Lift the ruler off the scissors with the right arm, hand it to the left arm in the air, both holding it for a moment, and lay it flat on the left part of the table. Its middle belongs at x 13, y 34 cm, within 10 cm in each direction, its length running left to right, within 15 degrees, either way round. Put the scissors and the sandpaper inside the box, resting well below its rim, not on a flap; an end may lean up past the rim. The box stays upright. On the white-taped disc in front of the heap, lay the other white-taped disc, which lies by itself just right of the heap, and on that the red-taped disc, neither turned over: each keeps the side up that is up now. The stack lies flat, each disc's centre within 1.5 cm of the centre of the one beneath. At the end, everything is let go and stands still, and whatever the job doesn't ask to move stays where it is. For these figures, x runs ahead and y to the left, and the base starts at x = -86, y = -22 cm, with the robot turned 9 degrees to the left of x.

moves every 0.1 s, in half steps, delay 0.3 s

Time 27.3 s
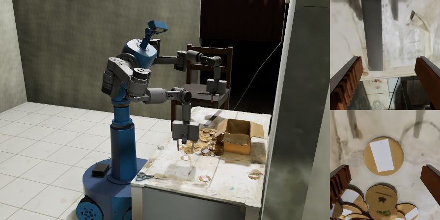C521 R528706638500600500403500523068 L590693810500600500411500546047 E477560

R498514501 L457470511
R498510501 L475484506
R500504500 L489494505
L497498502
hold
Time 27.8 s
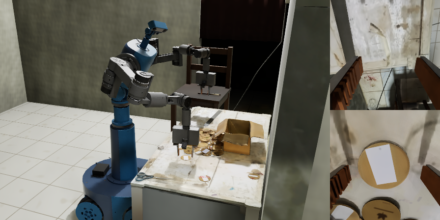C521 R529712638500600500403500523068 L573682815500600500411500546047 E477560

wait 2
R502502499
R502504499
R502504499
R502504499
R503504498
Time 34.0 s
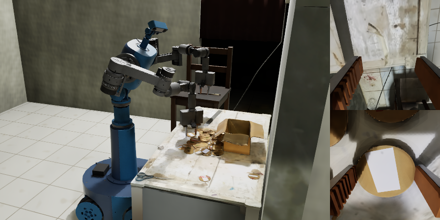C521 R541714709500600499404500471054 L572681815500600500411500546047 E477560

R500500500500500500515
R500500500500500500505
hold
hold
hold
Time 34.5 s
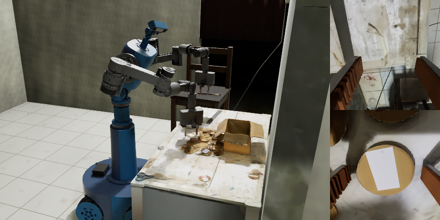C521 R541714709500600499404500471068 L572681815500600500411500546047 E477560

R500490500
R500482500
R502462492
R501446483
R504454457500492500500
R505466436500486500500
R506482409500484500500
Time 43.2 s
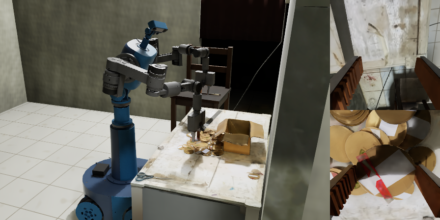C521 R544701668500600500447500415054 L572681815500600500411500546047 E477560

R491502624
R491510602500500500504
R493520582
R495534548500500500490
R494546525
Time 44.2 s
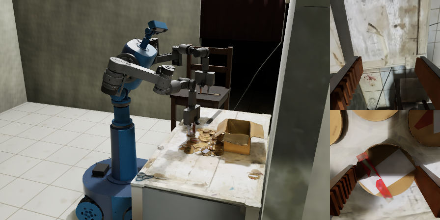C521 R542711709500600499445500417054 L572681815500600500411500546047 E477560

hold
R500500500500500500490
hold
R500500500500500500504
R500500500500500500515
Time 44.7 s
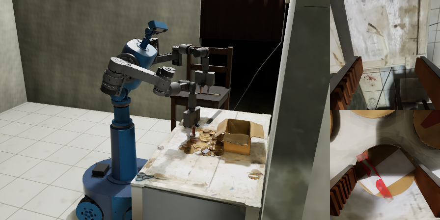C521 R542713709500600499445499417054 L572681815500600500411500546047 E477560

R500500500500500500514
R500500500500500500505
hold
hold
hold
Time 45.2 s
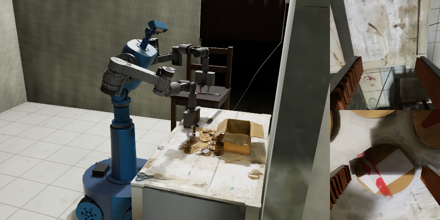C521 R542713709500600499445499417067 L572681815500600500411500546047 E477560

R500492500
R500484500
R494464494
R490450488
R477456472500508500500
R465468459500516500500
R446484440500520500494
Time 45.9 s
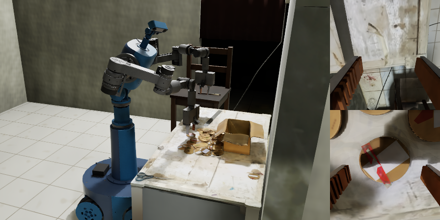C521 R540708709500600500445500416067 L572681815500600500411500546047 E477560

R432496425500522500494
R424504416500522500493
R420506413500524500495
R424512416498520501493
R427518421498514501494
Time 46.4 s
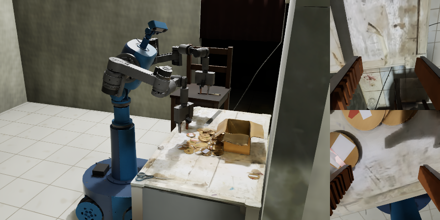C521 R527702695500600500432500426061 L572681815500600500411500545047 E477560

R441518436500510500494
R453518447500506500500
R469514465
R480508479500504500500
R490504492
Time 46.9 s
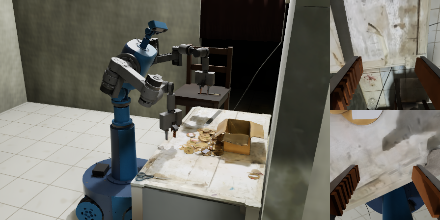C521 R508705676500600500423500437050 L572681815500600500411500545047 E477560

hold
hold
hold
B496498496
B492495492
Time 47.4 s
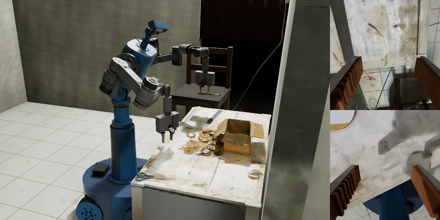C521 R505707672500600500421500438049 L572681815500600500411500546047 E477560

B488493489
B485491488
B485490487
B485490487
B489492490
B493495494
hold
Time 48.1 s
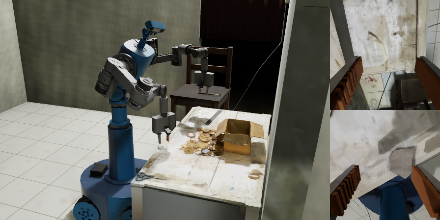C521 R499707669500600500420500440049 L569681810500600500412500548047 E477560

hold
hold
hold
R500506500500498500500
R502512499
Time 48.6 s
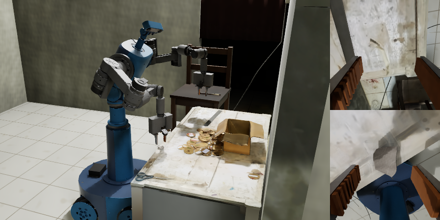C521 R495707667500600500419500441049 L568681807500600500413500549047 E477560

R500522500498496501500
R500528500
R498522501
R500516500
R500508500
hold
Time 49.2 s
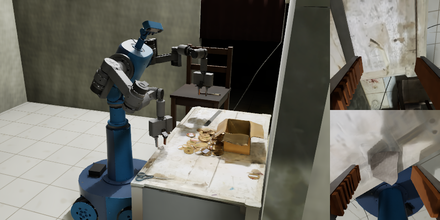C521 R496711667500600499420499440049 L568681807500600500413500549047 E477560

hold
hold
R500504500
R500506500
R500504500
R500504500
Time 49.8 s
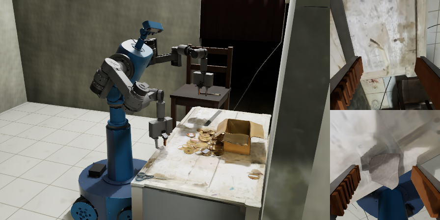C521 R496713667500600499420499440049 L568681807500600500413500549047 E477560

hold
R498504501
R500504500
R500504500
hold
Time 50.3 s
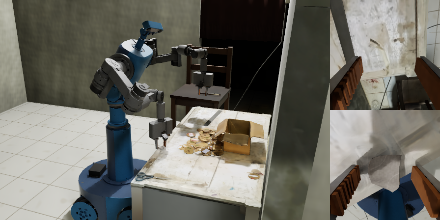C521 R496714667500600499420499440049 L568681807500600500413500549047 E477560

R500504500
R500504500
R500504500
R500500500
hold
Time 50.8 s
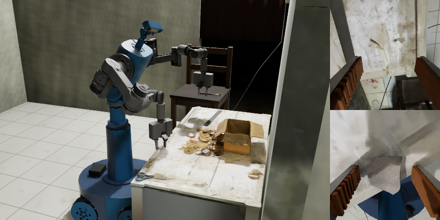C521 R496715667500600499420499440049 L568681807500600500413500549047 E477560

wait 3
R500498500
R500498500500500500468
R500500500500500500468
R500500500500500500490
R500500500500500500495
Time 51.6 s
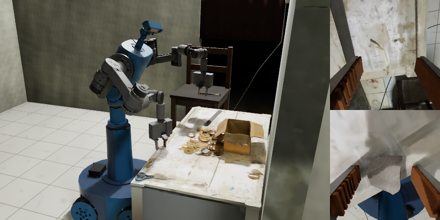C521 R495715667500600499420499440038 L568681807500600500413500549047 E477560

R500500500500500500495
R500500500500500500495
R500492500500500500505
R500484500
R506454501
R509426503
R515418504
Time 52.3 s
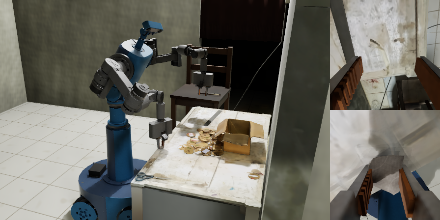C521 R495714667500600499420500440022 L568681807500600500413500549047 E477560

R518418505
R516416506
R515416504
R517418503
R518418505
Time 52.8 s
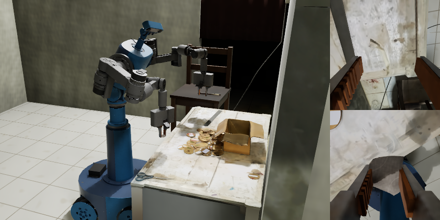C521 R498697667500600499420499440022 L568681807500600500413500549047 E477560

R509452503
R503486501
hold
hold
hold
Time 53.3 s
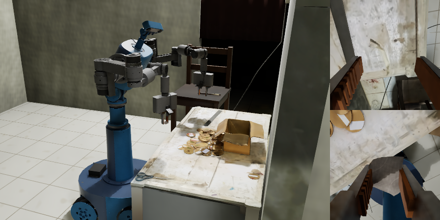C521 R501678669500600499420500440022 L568681807500600500413500549047 E477560

B503503506
B506506511
B510509516
B513512519
B514513520
B514513521
B514513520
B514512520
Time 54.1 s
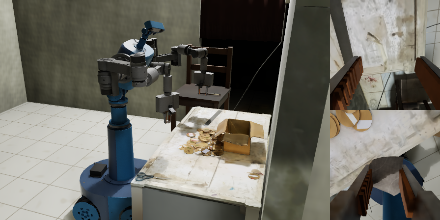C521 R506678672500600499421499438022 L569681812500600500412500547047 E477560

B514512520
B515512520
B515513520
B515513521
B515513521
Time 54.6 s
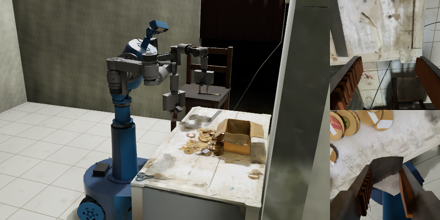C521 R515678679500600499425499434022 L571681822500600500409500542047 E477560

B514513521
B514513520
B514512520
B514512520
B514512520
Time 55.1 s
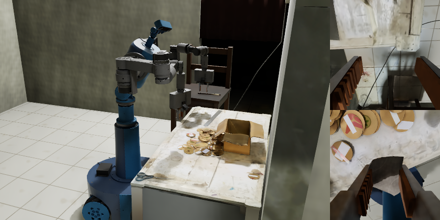C521 R524678687500600499428499431022 L572681833500600500407500538047 E477560

B514513520
B515513520
B515513520
B515512520
B515512520
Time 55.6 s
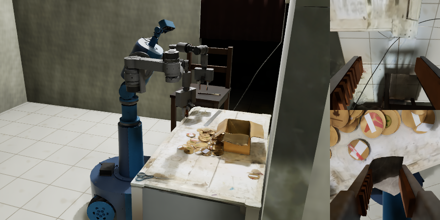C521 R531678694500600499431499427022 L573681842500600500406500533047 E477560

B514512520
B514513520
B514513520
B514513521
B515512520
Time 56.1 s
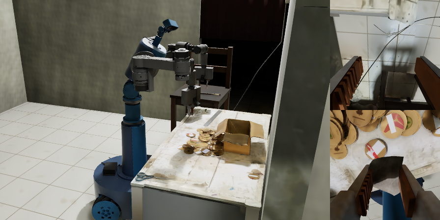C521 R540678703500600499435499424022 L574681853500600500404500528047 E477560

B515512521
B511509515
B507506509
hold
hold
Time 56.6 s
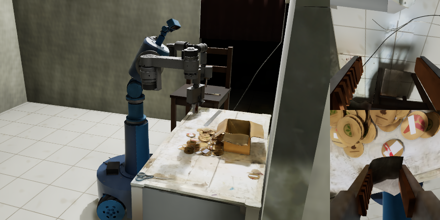C521 R547678712500600499439499421022 L574681863500600500403500523047 E477560

hold
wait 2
R510500497500508500500
R518500492500516500500
R538500482500532500500
R556500472500548500500
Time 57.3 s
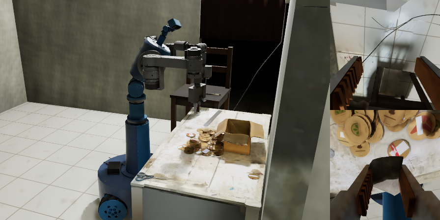C521 R549678714500600499440499420022 L573681866500600500402500522047 E477560

R571500465500558500500
R580500460502564499500
R567500466502564499500
R553500475500562500500
R547500477500564500500
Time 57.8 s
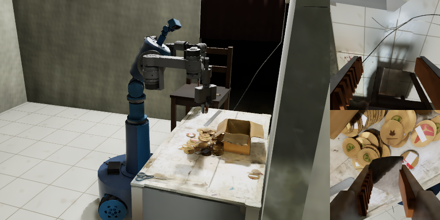C521 R563678708500600499413500450022 L573681866500600500402500522047 E477560

R547500477500568500500
R547500477500568500500
R547502477500568500500
R549502476500568500500
R549500476500568500500
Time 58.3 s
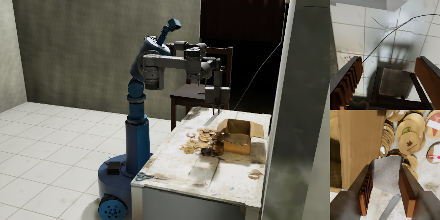C521 R578677701500600500401500512022 L573681866500600500402500522047 E477560

R548500479500568500500
R548500479500566500500
R548500479500566500500
R547500477500568500500
R547502477500568500500
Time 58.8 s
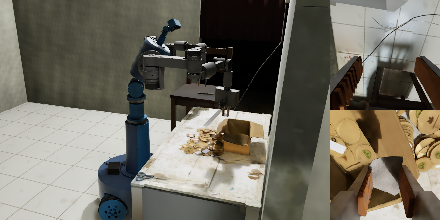C521 R591677694500600500429500570022 L573681866500600500402500522047 E477560

R550502478500568500500
R545504482500566500500
R539508483500566500500
R531514486500556500500
R524518490500544500500
